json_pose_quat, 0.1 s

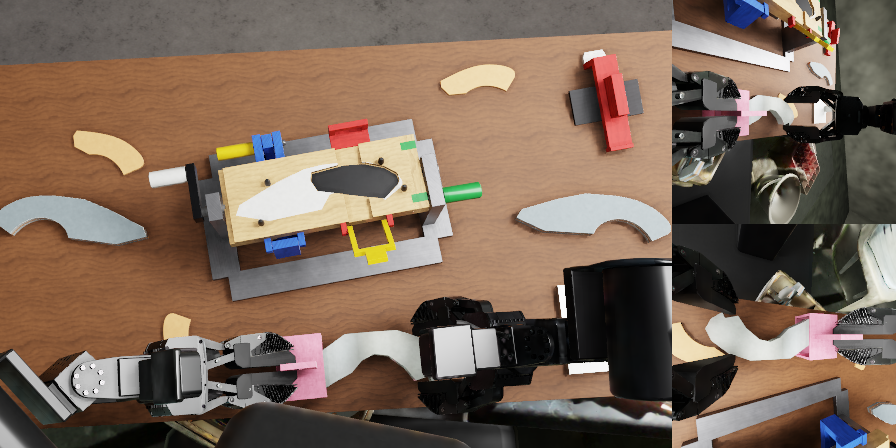R 197 -103 259, -1 51 -86, 100 3 1, 54. L 194 58 297, 3 -82 -57, -100 -4 0, 7. Camera 163 0 1266, 20 -1 -98, -6 -100 0
{"right": {"position": [0.197, -0.103, 0.259], "rotation": [0.188, -0.672, -0.692, -0.188], "gripper": 0.054}, "left": {"position": [0.194, 0.058, 0.297], "rotation": [0.320, 0.638, -0.615, 0.335], "gripper": 0.007}}

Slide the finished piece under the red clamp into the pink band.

{"right": {"position": [0.195, -0.090, 0.258], "rotation": [0.189, -0.671, -0.692, -0.187], "gripper": 0.039}, "left": {"rotation": [0.319, 0.638, -0.615, 0.334], "gripper": 0.003}}
